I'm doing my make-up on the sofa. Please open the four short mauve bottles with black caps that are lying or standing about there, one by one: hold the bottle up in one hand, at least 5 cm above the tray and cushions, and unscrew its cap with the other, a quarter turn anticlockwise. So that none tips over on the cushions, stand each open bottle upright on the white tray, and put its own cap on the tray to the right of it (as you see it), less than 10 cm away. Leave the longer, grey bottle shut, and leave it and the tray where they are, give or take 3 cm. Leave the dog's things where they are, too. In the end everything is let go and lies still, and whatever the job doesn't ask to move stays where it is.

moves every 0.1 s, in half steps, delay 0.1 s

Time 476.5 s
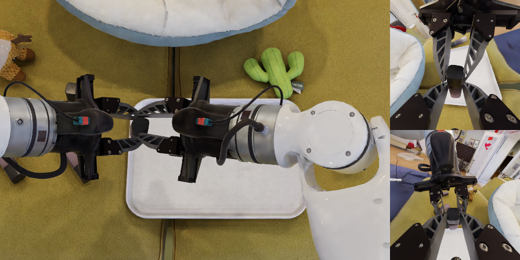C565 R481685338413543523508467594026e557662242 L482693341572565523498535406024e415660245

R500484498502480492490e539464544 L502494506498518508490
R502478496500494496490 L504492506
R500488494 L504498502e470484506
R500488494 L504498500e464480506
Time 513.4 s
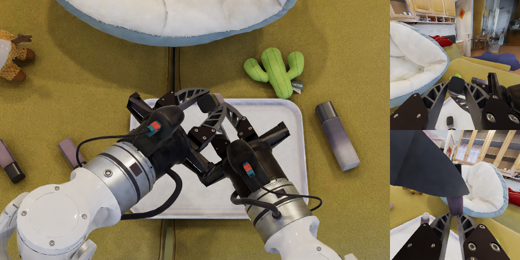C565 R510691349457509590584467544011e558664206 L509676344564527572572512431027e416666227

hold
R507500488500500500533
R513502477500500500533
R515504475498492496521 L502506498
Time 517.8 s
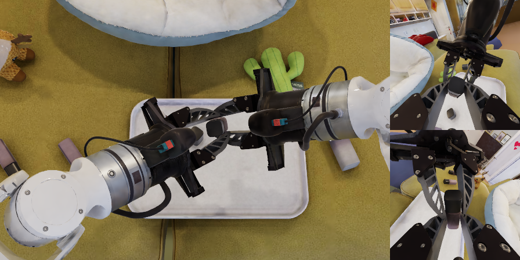C565 R510695342420557517483452586024e579643251 L512688340573539556546532417027e407661236

L500500500500500500512
L500500500500500500509
hold
hold
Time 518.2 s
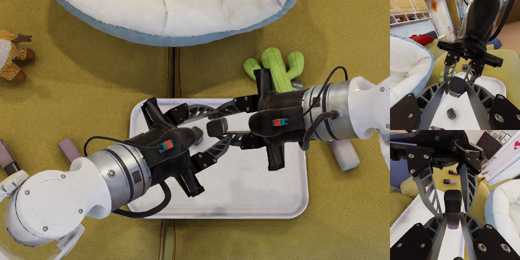C565 R510695342420557517483452586024e579643251 L512688340573539556546532417037e406660237

hold
L500496498504506504500
L498494496506514506500
L498492494510520509500
L496494496511524511500
L496494494513526513500
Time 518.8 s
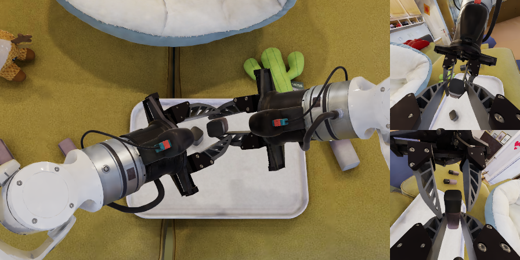C565 R510695342420557517483452586024e579643251 L513686338579539548533539414037e404657240

L492494498513524513500
Re508490500 L494494498511520511500
Re510490501 L494494498510518509500
L498498498504510504473
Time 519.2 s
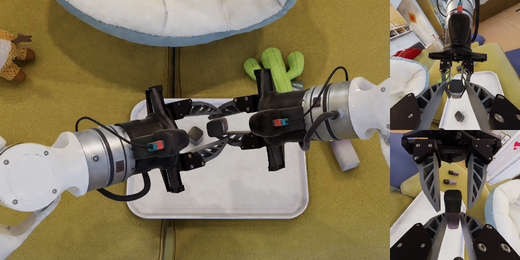C565 R510695342420557517483452586024e579643251 L512684337582541540518548414037e401654245

L496502502502502502473
L498502502500500500484
L498502502500500500485
L498502502500498500485
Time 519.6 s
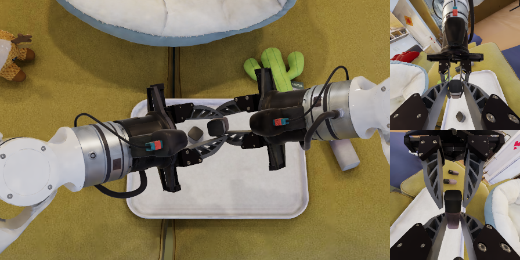C565 R511695342420557517483452586024e580642251 L512684337583541538515549414027e401653246

hold
R498502498502506504490 L498502502498492496490
R498502498504514508490 L498502502496484492490
R500502494503524514490 L500504498495476486490
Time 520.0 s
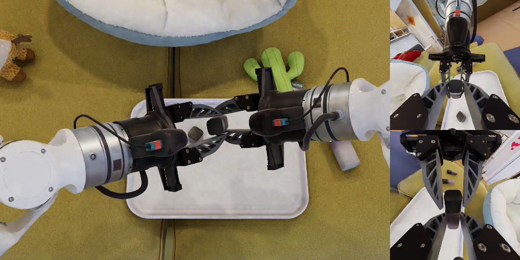C565 R510694343419556520487450586024e581643249 L512684338582540541519548415027e401654244

R500502494503528518490 L500502498495472482490
R500504492503528518490 L500506494493470482490
R500504492505530518490 L500506496491468481490
R500502492505530518490 L500504494491468481490
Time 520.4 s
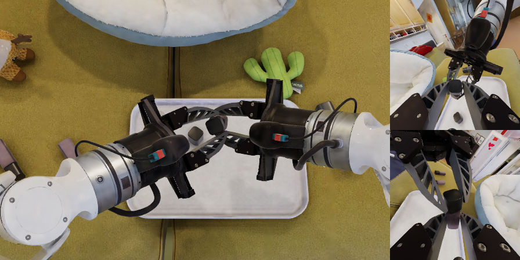C565 R510694344419544539511447584024e584645238 L511683338577532556541542419027e403659235

R500504492503530518490 L500506494493470482490
R500504494503530518490 L500504496493470480490
R500504494505530518490 L500504494493470480490e552528439
R500504494505530518490 L500502494493468482490e556526439
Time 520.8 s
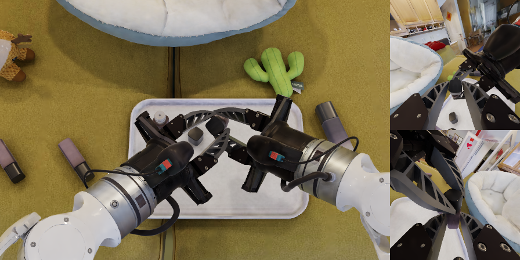C565 R510694344425532557536447577024e584648226 L511683338567524571563532429027e410664225

R500504494505530518490 L500502494491468479490
R500502496505530518490 L500500494493470480490
R498502496503530518490 L498502494493470482490
R498502494501518510490 L499494488495482490490
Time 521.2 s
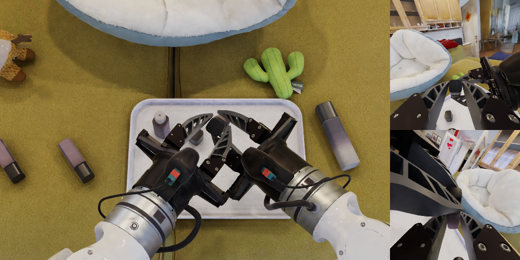C565 R511694344438519576561452563024e580653216 L511682338550519584582519446026e420668215

R498502494 L499486484496494496490
L501482488
L501482490
L501484490
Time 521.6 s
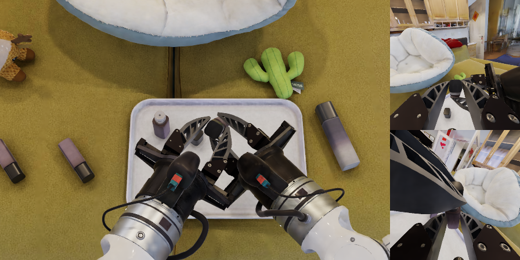C565 R510694343439518577563452561024e578654213 L510681336548520585584517449026e423669212

L501482488
L501484488
L501486488
L501488488
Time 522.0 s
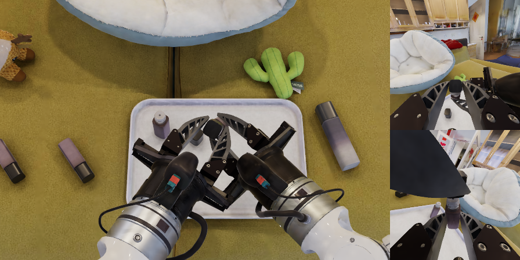C565 R510694343439518577563452561024e578654213 L510677334548519585584516449026e422669210

L501490490
L502496494
L502500496
L502500496
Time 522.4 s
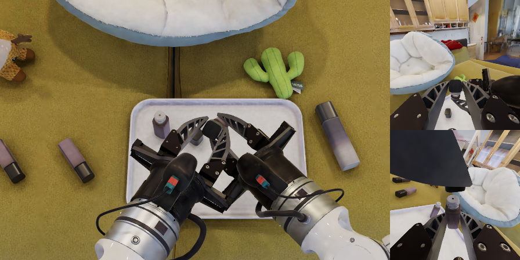C565 R511694343439518577563452561024e578654214 L509676333548519585584516449026e422668210

L502500496
L502500496
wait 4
R511516513490498503490
R523534525482498505490
R534542534472498506490
R530542532465496508490
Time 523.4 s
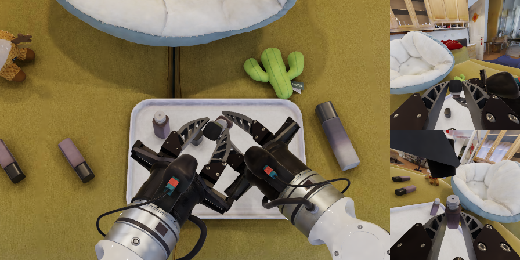C565 R514700346437525573564463567024e578654218 L510676333548519585584516449026e422668210

R530538536465496508490
R530540536467498508490
R526544532467498508490
R522546527465496510490
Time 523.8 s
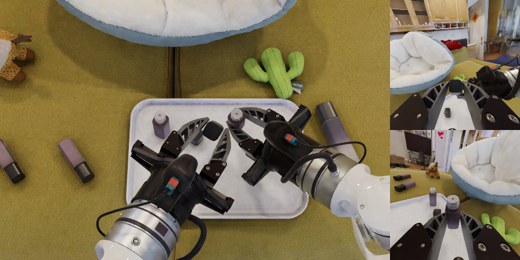C565 R520709352434539564564484575024e577654229 L510676333548519585584516449026e422668210

R515546523473498508490
R511544519484500505490
R500540506492500502490
R500528502
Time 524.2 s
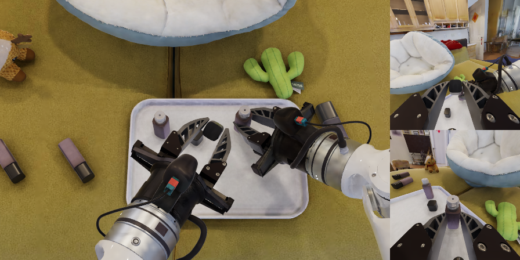C565 R522716355431544558563497577024e574654238 L510676333548519585584516448026e422668210

R498514500500498500514
R500506500500498500514
R498500500500500500511
R498504496
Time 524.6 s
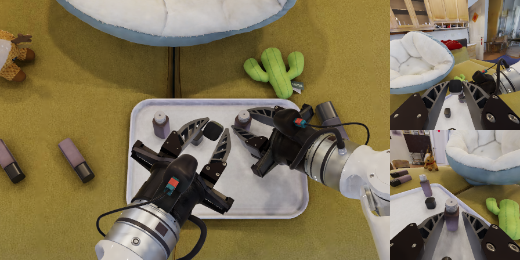C565 R522718356431543558563496577037e573654239 L510676333548519585584516448026e423669210

R507492488 L517522511494496502490
R517480483 L535544524486494501490
R519480487 L533534522490496501490
R527474482 L531530524490492501490
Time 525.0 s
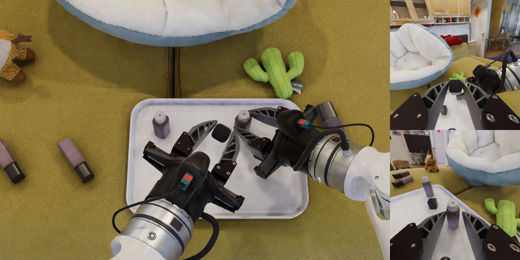C565 R523716354431544558563496577037e575654237 L513682335546525585585514449026e428669212

R538462474 L536544528484490503490
R531472484e521490479 L531526518488494501490e541500524
R510492493e504498492 L511502511e503500520
R513486487 L515516515494496502490
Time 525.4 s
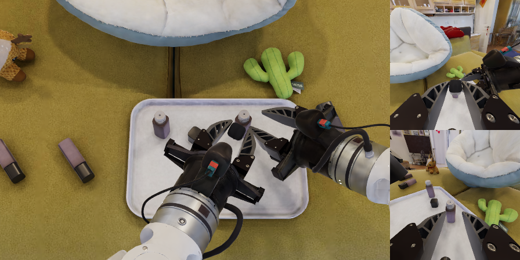C565 R529711351431544558563496577037e579651233 L519688339542533585587511453026e436669216

R515486489e513492489 L513518513494498502490e513498523
R512492495e506496494 L510504509e499498520
R525486489 L517518517494494502490
R525486491e512490493 L517520515494494502490e518496527
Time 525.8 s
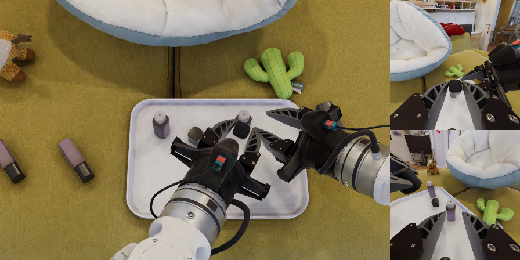C565 R531708349431543558563497578037e581650231 L521692341539537584589510455026e437669221

R516494497e508494496 L514504507e501498524
R523488489 L515518517494496502490
R523488489e512488495 L517518515492496502490e521494525
R518492497e508494498 L512504509e503496524
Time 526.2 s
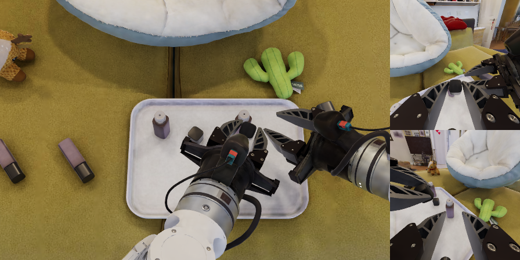C565 R536706348431544558563497577037e583649230 L524696342537541583589508456026e440668225

R521486491 L515514517494496502490
R520488493498500500507e510490497 L513518515496496504490e517494523
R514494499500500500507e506494498 L510504509e503496520
Re500500502 L500496504e487498519
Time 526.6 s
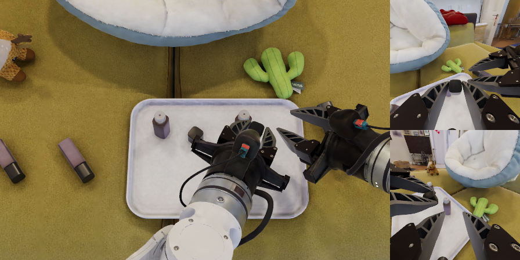C565 R540704348431544558563497577043e585647229 L527698344535545582590507458026e444667230

R526490496 L515518515492496502490
R526490496e508490498 L517518515492496502490e521490525
R520494501e506494498 L511502511e505492522
R528490496 L517518517494496502490
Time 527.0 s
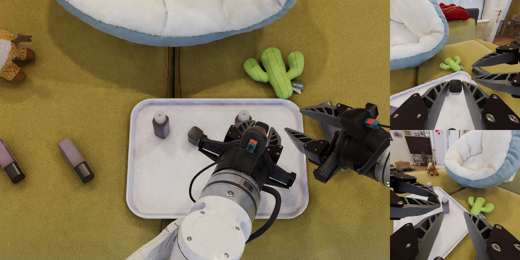C565 R543702347431544558563497577043e586646229 L529701345534548581591505459026e445666233

R526490496e508490498 L515518517494496502490e521488525
R544486497 L525524519490494501490
R524492495e508492498 L513514517494496502490e520486527
R546486497 L523526517490494501490
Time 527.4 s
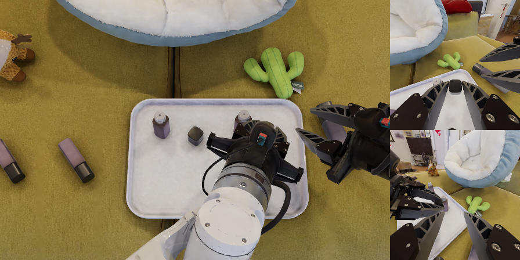C565 R549700347431544558563497577043e588644229 L533706348531554578592504461027e450663239

R528490496e508490500 L513520517494496502490e522482527
R550482499 L523528517488494501490
R552480495 L525538523486492503490
R544484501e508488504 L521522517492494502490e536468534
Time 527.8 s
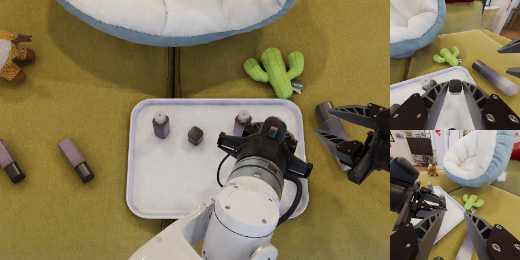C565 R557697345431544557563497578043e590641229 L537714351527561575594502465027e456659244

R542484500 L507518510496496502490
R528490498e506492504 L500510508e503488520
R542484502 L502516506498498502490
R540482498 L503514510498500502490
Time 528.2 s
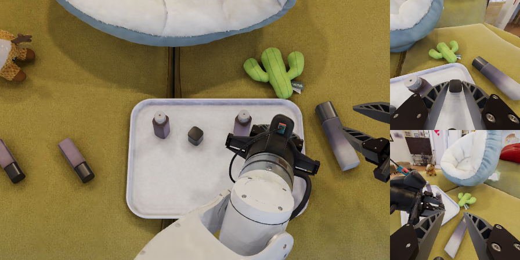C565 R564695345431544557563497578043e591639230 L539717352525563574594502467027e460655248

R532486500e506490506 L502512506e505488516
R526488502 L502506506
R526490498 L500504506
R530488500 L500508502
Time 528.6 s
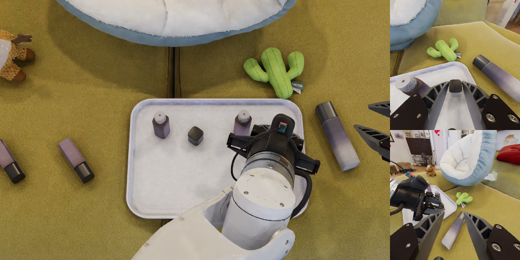C565 R570693344431544558563497578043e592638231 L539720353524564573594502467027e461653250

R524490499 L502502502
R520490499 L502502504
R518492499 L502500504e499492514
R516492501 L502500504e497492514
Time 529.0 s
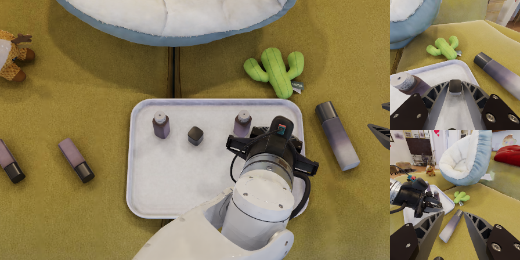C565 R574692344431544558563497578043e592637233 L539722352525564572594500467027e461652251

R516492501 L498498506
R516492499 L496502506
R510496499 L498502504
R504498500
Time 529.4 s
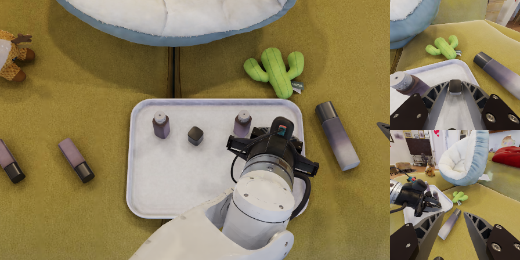C565 R577690344431544558563497577043e593636233 L539722353525564573594502467027e461652252

hold
hold
hold
hold
L500498502500498500514
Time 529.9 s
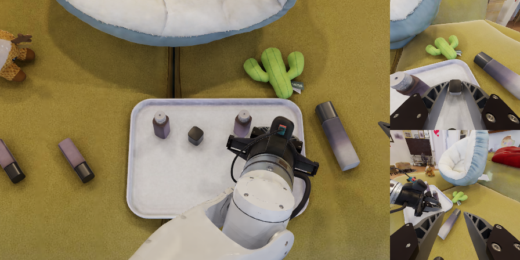C565 R576690344431544558563497577043e593636234 L539722353525564573594502467027e461652252

L500498500500498500512
L500498500500500500509
hold
L495482490
